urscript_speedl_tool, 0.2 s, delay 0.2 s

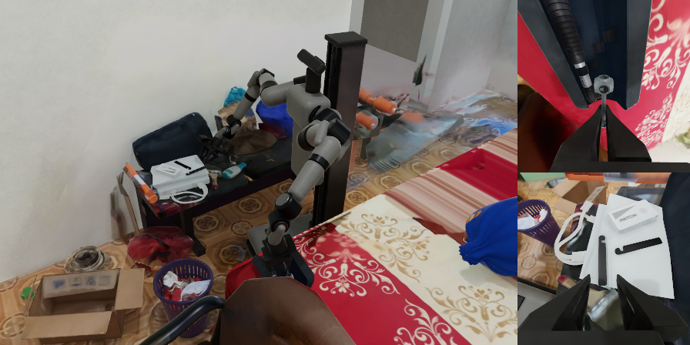R -280 1279 1981, -57 70 -43, -60 0 80, 41. L 87 1070 1025, 30 95 -1, 93 -29 22, 6. Camera 1386, 0 56 83, 100 0 0

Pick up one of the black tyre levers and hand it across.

speedl(in_tool([-0.006, -0.010, 0.037, 0.01, 0.00, 0.01]), a=5) # right
rq_move(135) # right
speedl(in_tool([-0.008, 0.018, 0.084, 0.00, 0.01, 0.05]), a=5) # left
rq_move(255) # left
